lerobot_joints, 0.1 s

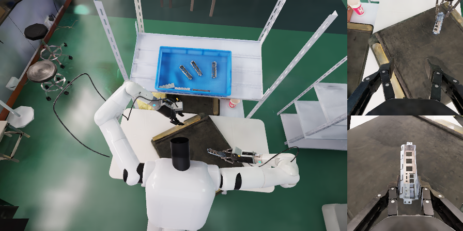R joints 75 -12 -94 43 -13 -86 -48, 243 -297 121, 22 77 -60, 96 -27 1, 32. L joints -129 55 73 -71 59 86 -44, 396 -7 327, 1 -66 -75, -100 -3 2, 60. Camera -169 45 1423, 48 1 -88, 6 -100 2
{"right_j1.pos": 75.5, "right_j2.pos": -12.2, "right_j3.pos": -93.8, "right_j4.pos": 43.4, "right_j5.pos": -13.2, "right_j6.pos": -86.5, "right_j7.pos": -47.7, "right_grip.pos": 33, "left_j1.pos": -128.6, "left_j2.pos": 54.5, "left_j3.pos": 73.2, "left_j4.pos": -70.9, "left_j5.pos": 58.9, "left_j6.pos": 85.6, "left_j7.pos": -44.1, "left_grip.pos": 63}

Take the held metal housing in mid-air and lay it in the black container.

{"right_j1.pos": 67.6, "right_j2.pos": -11.7, "right_j3.pos": -94.9, "right_j4.pos": 39.8, "right_j5.pos": -6.5, "right_j6.pos": -87.4, "right_j7.pos": -52.0, "right_grip.pos": 0, "left_j1.pos": -128.6, "left_j2.pos": 54.5, "left_j3.pos": 73.2, "left_j4.pos": -70.9, "left_j5.pos": 58.9, "left_j6.pos": 85.6, "left_j7.pos": -44.1, "left_grip.pos": 63}
